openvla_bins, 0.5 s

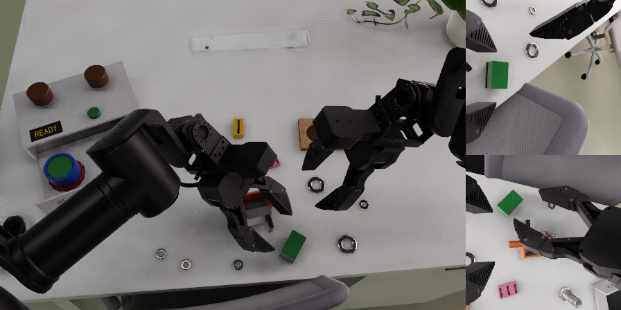R 146 54 701, -37 52 77, -24 -86 46, 67. L 78 133 708, 60 62 50, -47 78 -41, 68. Camera 767, 0 -47 -88

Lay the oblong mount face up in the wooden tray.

138 125 124 128 128 128 161 133 129 129 128 130 136 161
